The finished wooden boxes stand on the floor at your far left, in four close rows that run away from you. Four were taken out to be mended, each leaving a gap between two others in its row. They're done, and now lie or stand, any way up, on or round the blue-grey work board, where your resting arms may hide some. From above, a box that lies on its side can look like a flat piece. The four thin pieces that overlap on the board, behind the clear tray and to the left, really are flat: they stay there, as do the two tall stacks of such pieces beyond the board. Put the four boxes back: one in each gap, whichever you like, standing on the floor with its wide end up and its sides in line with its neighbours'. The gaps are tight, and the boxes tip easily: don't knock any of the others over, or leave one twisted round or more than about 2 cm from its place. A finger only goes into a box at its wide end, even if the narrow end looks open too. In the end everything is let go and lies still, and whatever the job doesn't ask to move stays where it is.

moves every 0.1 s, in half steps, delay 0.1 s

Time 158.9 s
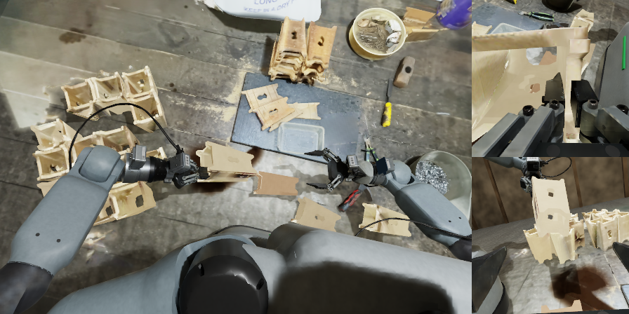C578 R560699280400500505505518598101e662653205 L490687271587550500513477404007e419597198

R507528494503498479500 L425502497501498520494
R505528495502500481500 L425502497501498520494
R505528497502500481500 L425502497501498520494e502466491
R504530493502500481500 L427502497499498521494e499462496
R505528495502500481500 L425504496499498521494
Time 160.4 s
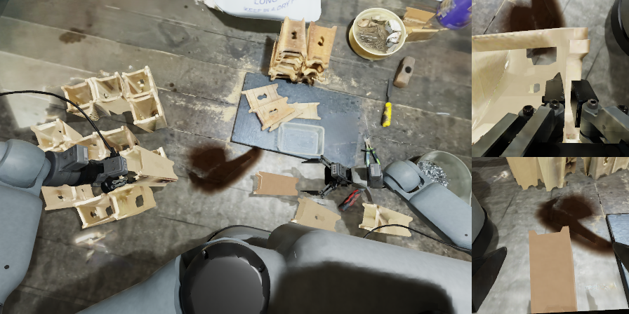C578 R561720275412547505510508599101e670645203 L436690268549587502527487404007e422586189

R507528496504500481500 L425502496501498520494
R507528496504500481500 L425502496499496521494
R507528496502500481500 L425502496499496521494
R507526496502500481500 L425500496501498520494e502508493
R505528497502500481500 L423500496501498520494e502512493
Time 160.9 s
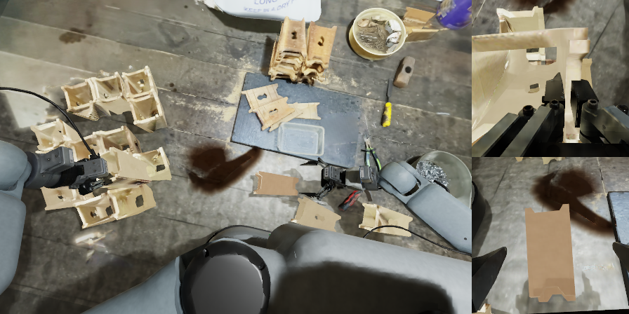C578 R562727274422562506511504599101e670645203 L416691266530595502530492405007e422584188

R505528497504500481500 L425500497501496520494
R503526497504500481500 L426502499501496520494
R503524495502500481500 L427502495498498519494
R501522498503500485500 L433500494498498517494
R502516500502500489500 L454500499501498512494e501514496
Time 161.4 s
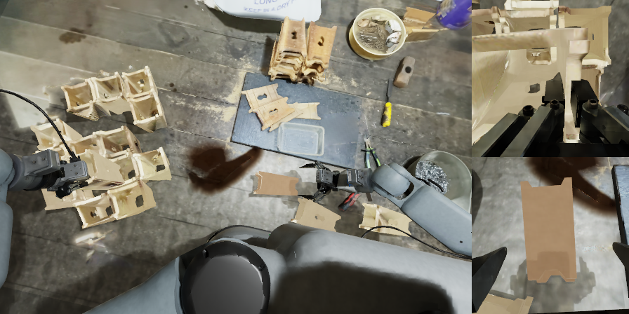C578 R563734273433573507510500599101e670645205 L397692265514599502532497405007e422585187

R504516499502500489500 L463500499500498510494e502518493
R504514501502500489500 L467500500500498510494
R502512500502500491500 L468500497500498508494
R502510501502500493500 L475500498499498506494
R504510501501500494500 L475500498499500506494
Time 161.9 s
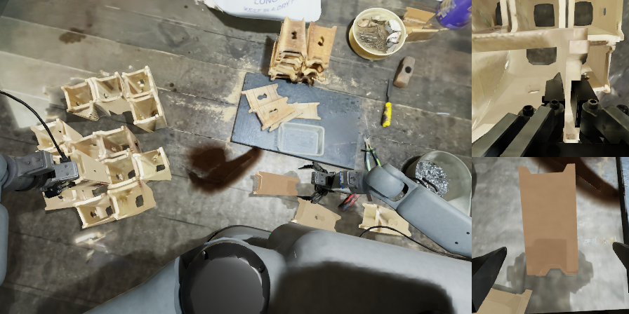C578 R563737272438578507510499599101e669646206 L390692265506600502533500406007e422586187

R505508503 L486500501
R505508503501500496500 L488500501501500504494
R506512501502500493500 L485500499
R506514501502500491500 L483500498499498504494
R504512499500500492500 L481500498e501512498
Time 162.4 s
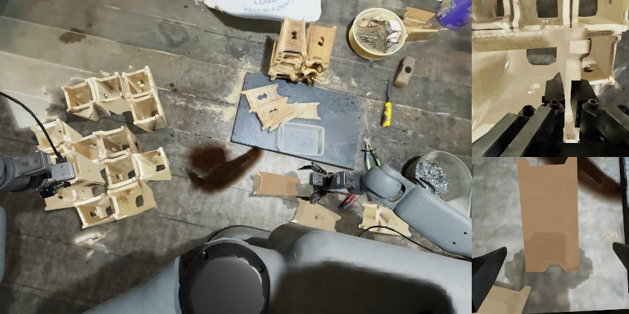C578 R563739272441580507509498600101e668647206 L387692265503600502533501406007e422586187

R502508501501502494500 L487500499499500504494e501512498
R502504501 L494500501
R502504501
R504504501
R504504501
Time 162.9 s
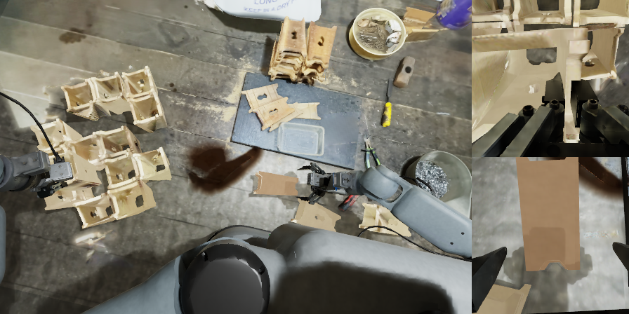C578 R563740272444582508510497599101e667648207 L385693265501600502534501406007e422588187

R506504501
R504504501
R504502501
R504502501
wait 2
R496508499501500498500 L492508494
R487514497503500495500 L485516489
R475518492 L482538486
R473518492501498498500 L485554487
R478522495501498496500 L494564491
R478520495501500496500 L497566497
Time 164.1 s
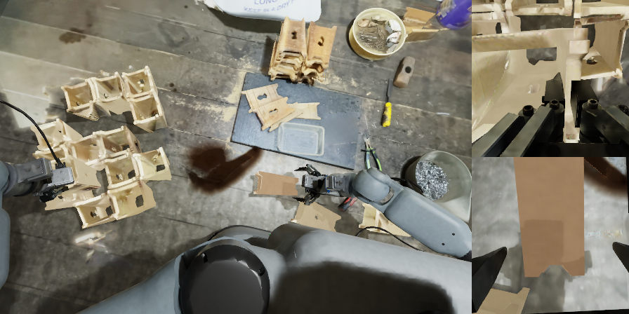C578 R560744271447584510510495599101e665650208 L381701262500600502534502406007e422589189

R479520497 L500568498
R479522497 L500570498
R481524498 L501570498
R482524500 L501568498
R480524501 L500568498
